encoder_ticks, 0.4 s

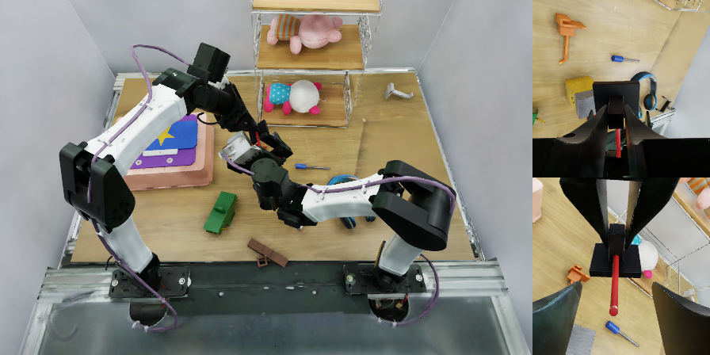R joints 64 95 45 43 51 -32, 309 0 191, 97 23 -8, 23 -77 60, 77. L joints -30 101 95 -48 12 -54, 355 33 216, 40 -46 -80, 23 -79 57, 16. Camera -167 -19 861, 49 2 -87, -1 -100 -2
2778,3129,2557,2540,2625,1684,77,1702,3200,3134,1497,2180,1435,16

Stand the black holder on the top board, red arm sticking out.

2754,3167,2597,2578,2592,1677,76,1702,3200,3134,1497,2180,1435,0
